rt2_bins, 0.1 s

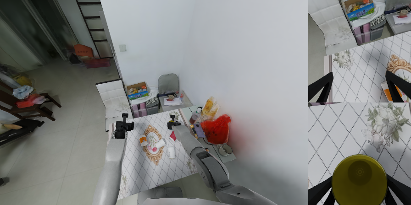R 692 -126 82, 57 7 -82, 13 -99 0, 69. L 587 296 305, 76 8 -64, -1 -99 -13, 89. Base. Camera 160 61 1046, 66 0 -75, 0 -100 0

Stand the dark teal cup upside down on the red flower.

0 128 129 134 128 129 128 176 128 127 128 126 128 128 3 128 128 128
